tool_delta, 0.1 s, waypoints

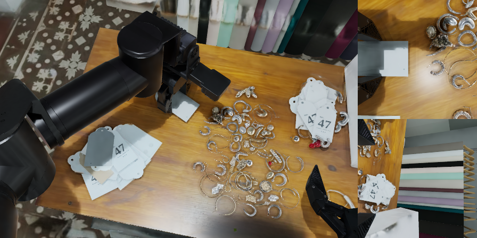R 319 631 192, -2 27 96, 100 0 2, 103. L -10 764 396, 0 100 0, -60 0 -80, 59. Camera 786, 0 91 41, 100 0 0

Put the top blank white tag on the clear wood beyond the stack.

L502494501500501502488
